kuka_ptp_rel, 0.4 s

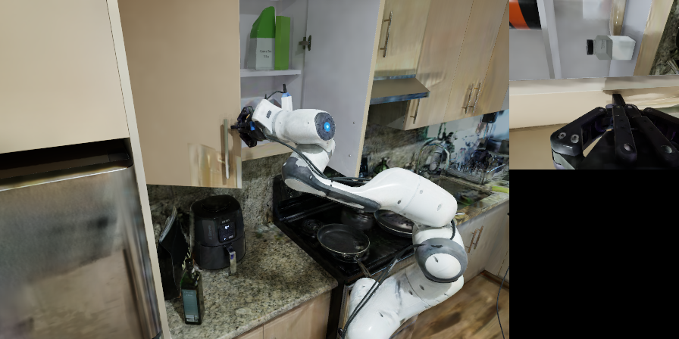R joints 41 -38 -1 -108 -39 143 -56, 414 254 818, 94 28 -18, -17 -5 -98, 0. Camera -436 609 1047, 83 -41 -38, -45 -89 0

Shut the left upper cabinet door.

PTP_REL {A1 0.63, A2 3.87, A3 -5.51, A4 2.58, A5 0.97, A6 3.17, A7 -3.52}
GRIP(0.4)
